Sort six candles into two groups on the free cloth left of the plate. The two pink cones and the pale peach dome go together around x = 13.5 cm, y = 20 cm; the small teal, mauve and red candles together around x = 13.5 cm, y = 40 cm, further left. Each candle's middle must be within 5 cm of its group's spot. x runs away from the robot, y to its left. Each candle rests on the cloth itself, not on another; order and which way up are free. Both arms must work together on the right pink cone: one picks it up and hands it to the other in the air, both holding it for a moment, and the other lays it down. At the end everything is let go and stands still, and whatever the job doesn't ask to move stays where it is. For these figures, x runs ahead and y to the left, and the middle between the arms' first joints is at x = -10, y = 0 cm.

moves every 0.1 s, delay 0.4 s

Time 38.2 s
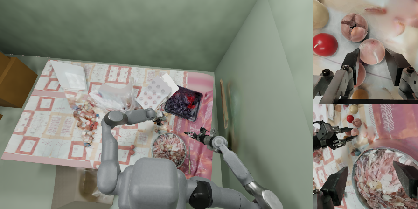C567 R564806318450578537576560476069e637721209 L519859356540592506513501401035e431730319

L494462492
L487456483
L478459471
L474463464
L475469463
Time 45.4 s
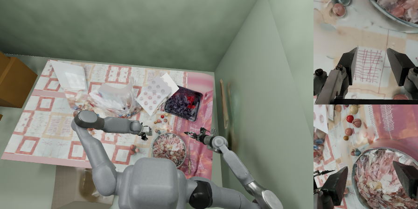C567 R564806318450578537576560476069e637721209 L487839320528596501499501400043e402704310

L512507512e527496509
L507506512
L508507512501501502500
L512507510
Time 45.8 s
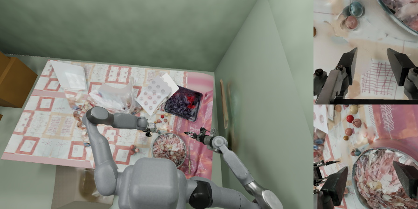C567 R564806318450578537576560476069e637721209 L494844328524597500495501400043e415705316

L509505506
L505504506500501501500
L506504504e514500503
L506505505
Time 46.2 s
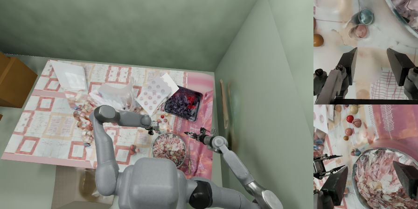C567 R564806318450578537576560476069e637721209 L498846332522598500494501400043e424705319

L503504504
L503504503
L504504502
L505504502
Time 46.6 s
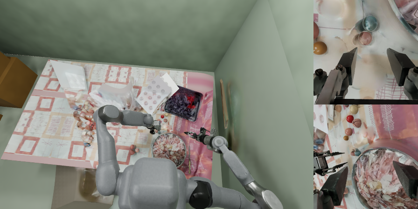C567 R564806318450578537576560476069e637721209 L501848334521598499492501400043e428706320

L504502502500501501500
L503501500
hold
hold
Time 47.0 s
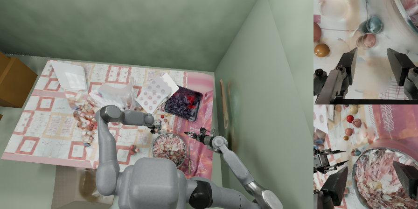C567 R564806318450578537576560476069e637721209 L502850336521598500492501400043e430707321

hold
hold
hold
hold
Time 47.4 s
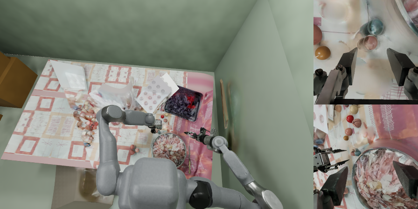C567 R564806318450578537576560476069e637721209 L503850336520598499491501400043e432708321

hold
L502507500
L503512500
L503513499
L503510501
L502507501
L501505501e496509499
L501506501e496510499
L502506499
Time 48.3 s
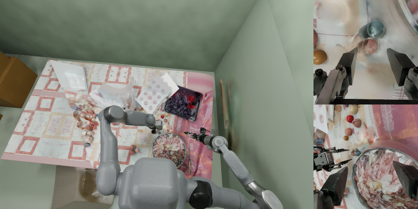C567 R564806318450578537576560476069e637721209 L504854336520598499491501400043e434711321

L502505500
L502505500
L502504500
L502502500
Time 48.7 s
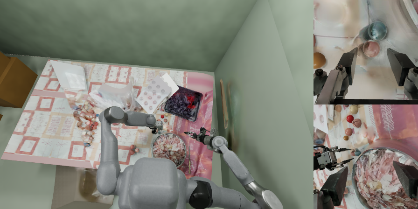C567 R564806318450578537576560476069e637721209 L505857336520598499491501400043e434714321

hold
hold
hold
L501500501500500499460
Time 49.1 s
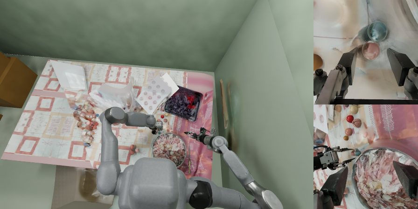C567 R564806318450578537576560476069e637721209 L505858336520598499492501400043e434716321

L501500501500500499460
L500500500500500500469
L499500500500500500478
L499500500500500500478
L499500500500499500478
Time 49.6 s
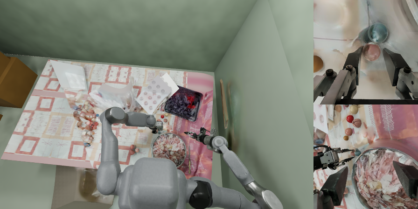C567 R564806318450578537576560476069e637721209 L505859336520598499491501400031e434716321

L497488500
L495477500
L485464499
L475459494
L463461488
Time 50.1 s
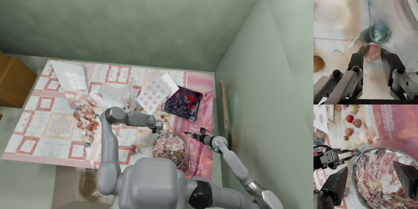C567 R564806318450578537576560476069e637721209 L505858336520598500492501400023e433715321

L458465484
L458470483
L463472485
L469478487
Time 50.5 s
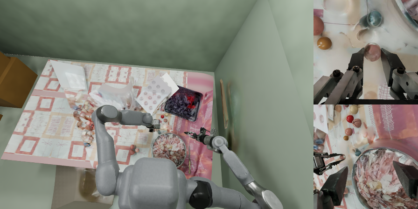C567 R564806318450578537576560476069e637721209 L497845335521598500492502400023e424704319

L473483489
L475488489e485481486
L474490490e486482486
L472493491
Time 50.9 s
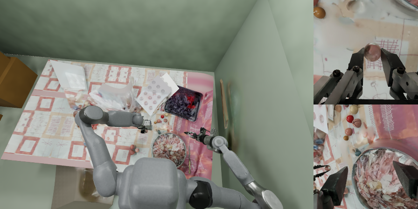C567 R564806318450578537576560476069e637721209 L483834330520598500492501400023e410693312

L471495490
L472498489
L473500489
L473504490
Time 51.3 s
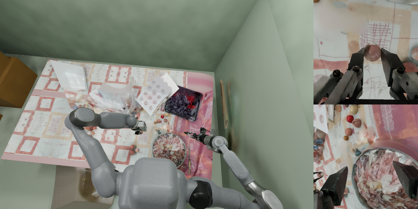C567 R564806318450578537576560476069e637721209 L471829326521598500492502400023e402686305

L473505490
L472507490
L473507490
L474508490e480507484
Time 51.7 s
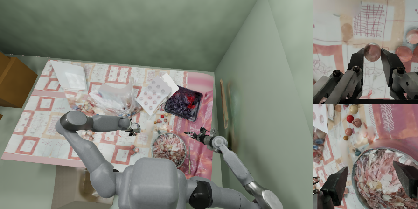C567 R564806318450578537576560476069e637721209 L459828322521598500492502400023e394683299

L474508490e479508483
L474509489
L473508490
L473508492
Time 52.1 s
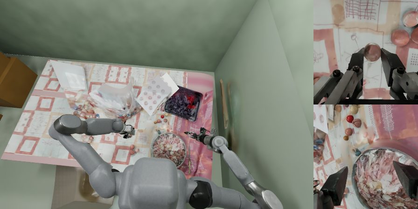C567 R564806318450578537576560476069e637721209 L449831319520598500492502400023e389684294

L473508493
L473508492
L473508492e484507481
L473508492e483508480
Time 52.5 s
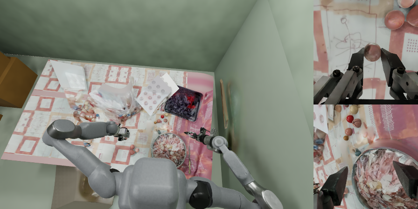C567 R564806318450578537576560476069e637721209 L437835315521598499491501400023e381686287

L473508492
L473508493
L473508492
L473508492
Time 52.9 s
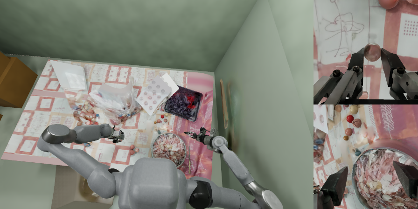C567 R564806318450578537576560476069e637721209 L427839311520598499491501400023e376688281

L472509492e486510478
L472509493e485513475
L474508493
L475510494
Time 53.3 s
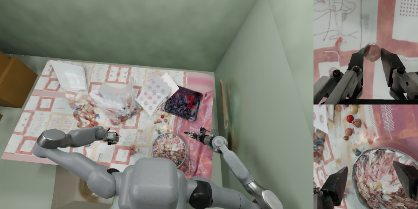C567 R564806318450578537576560476069e637721209 L416842307521598499491501400023e371690274

L477512494
L484509496e491513484
L493511497e493516489
L500513501
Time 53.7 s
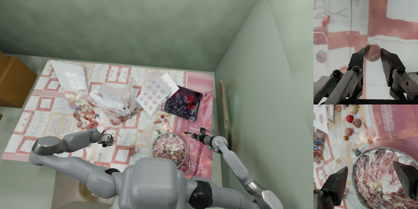C567 R564806318450578537576560476069e637721209 L406846304521598499491501400023e367693267

L499513501
L499511499
L500508499
L501506500
